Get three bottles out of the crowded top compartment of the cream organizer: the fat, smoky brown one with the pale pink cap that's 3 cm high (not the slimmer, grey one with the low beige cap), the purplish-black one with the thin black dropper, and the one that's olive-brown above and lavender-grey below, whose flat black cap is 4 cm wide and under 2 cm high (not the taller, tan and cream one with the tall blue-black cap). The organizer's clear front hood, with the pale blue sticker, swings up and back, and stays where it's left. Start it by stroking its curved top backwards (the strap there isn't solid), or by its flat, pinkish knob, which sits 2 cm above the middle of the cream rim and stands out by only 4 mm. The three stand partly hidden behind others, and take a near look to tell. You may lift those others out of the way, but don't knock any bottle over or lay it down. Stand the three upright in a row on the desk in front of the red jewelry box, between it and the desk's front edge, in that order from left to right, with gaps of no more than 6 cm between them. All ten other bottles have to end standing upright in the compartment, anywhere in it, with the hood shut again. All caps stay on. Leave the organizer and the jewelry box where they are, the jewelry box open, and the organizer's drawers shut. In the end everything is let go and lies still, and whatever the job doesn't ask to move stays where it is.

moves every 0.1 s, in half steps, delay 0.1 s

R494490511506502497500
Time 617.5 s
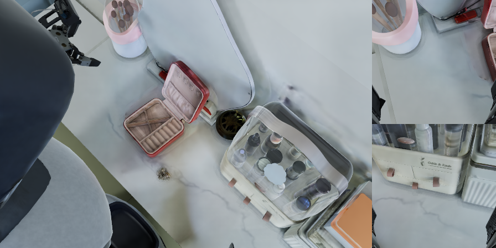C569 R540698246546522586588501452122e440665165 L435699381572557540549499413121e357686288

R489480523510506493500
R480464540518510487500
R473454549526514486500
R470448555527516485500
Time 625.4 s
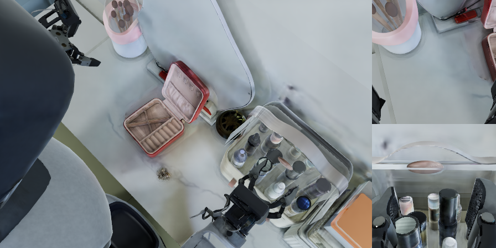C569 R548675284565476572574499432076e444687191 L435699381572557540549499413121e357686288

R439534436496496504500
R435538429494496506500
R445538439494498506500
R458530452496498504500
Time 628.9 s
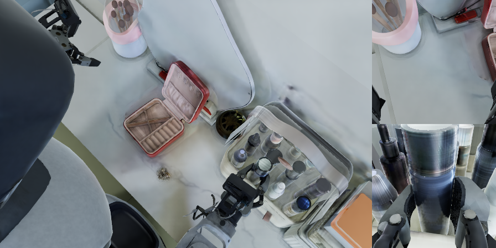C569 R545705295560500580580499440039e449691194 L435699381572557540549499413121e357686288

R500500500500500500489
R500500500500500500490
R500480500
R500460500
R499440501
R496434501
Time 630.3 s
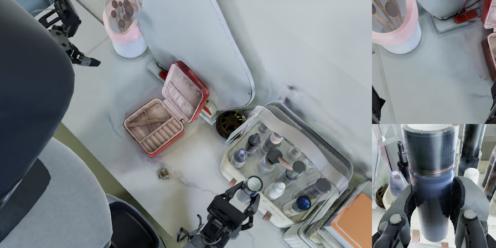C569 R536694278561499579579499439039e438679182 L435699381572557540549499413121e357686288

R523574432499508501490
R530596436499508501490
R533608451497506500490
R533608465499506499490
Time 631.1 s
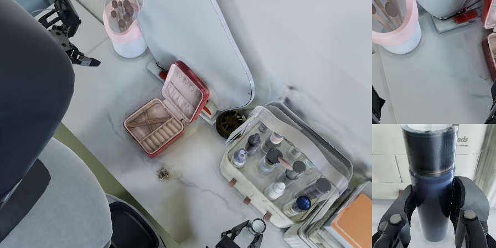C569 R544731263567501575575499433039e446685183 L435699381572557540549499413121e357686288

R503522503
R501504501
hold
hold
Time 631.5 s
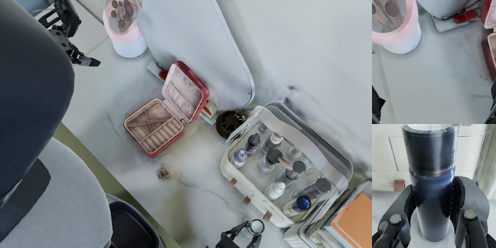C569 R544733263567500574574499433039e449687184 L435699381572557540549499413121e357686288

R500498500500500500514
R500498500500500500514
R500500500500500500511
hold
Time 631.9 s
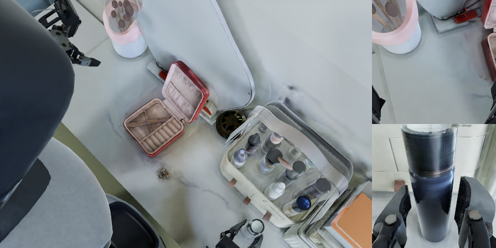C569 R544733263567500575575499433051e448686184 L435699381572557540549499413121e357686288

hold
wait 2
R486494483
R469490466
R456484464499498501500
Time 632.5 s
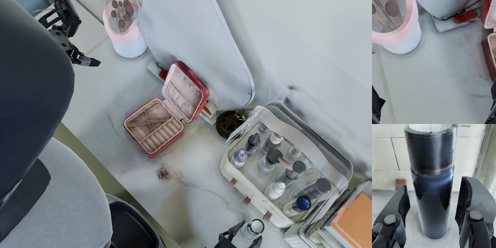C569 R542732260567500575575499433052e446684182 L435699381572557540549499413121e357686288

R451480473496496504500
R446468497493494507500
R442460518490490510500
R447444552489486511500
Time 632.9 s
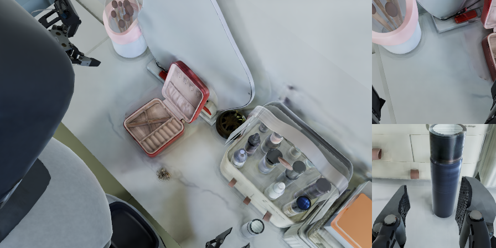C569 R531726259563507577578499437052e439677177 L435699381572557540549499413121e357686288

R456438572486484511500
R474432593489486508500
R488436602490486507500
R502438605494488506500
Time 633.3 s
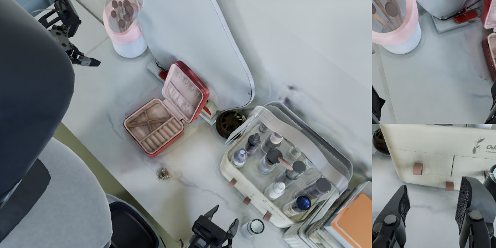C569 R525716276553522582584499446052e436675178 L435699381572557540549499413121e357686288

R511442602496490504500
R512454581497492503500
R511462559500494500500
R506480531
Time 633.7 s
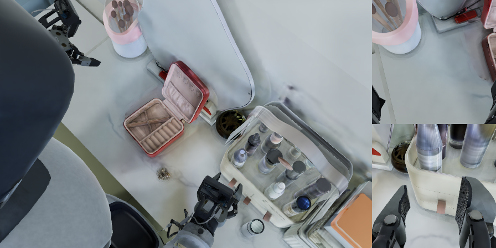C569 R527708292548526584587499451052e440682185 L435699381572557540549499413121e357686288

R501488513
hold
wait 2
R513498521500500500491
R524500541500500500491
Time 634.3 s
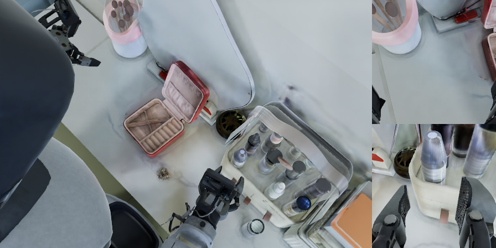C569 R528707295547526584587499451049e442685189 L435699381572557540549499413121e357686288

R531498554500500500494
R532498555
R527496547
R521496535
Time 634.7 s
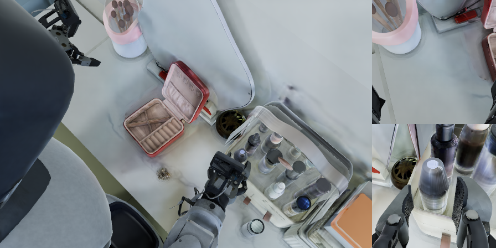C569 R534707305547526584587499451044e447691196 L435699381572557540549499413121e357686288

R513500518
R504500507
hold
hold
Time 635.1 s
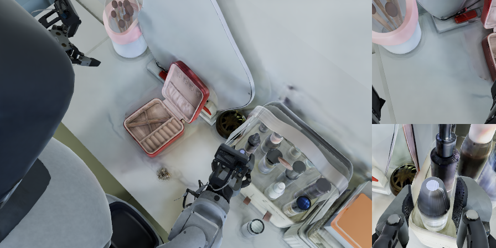C569 R535706307547526584587499451044e449693199 L435699381572557540549499413121e357686288

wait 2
R501502499500500500483
R501502499500500500483
R500500500500500500490
R500500500500500500491
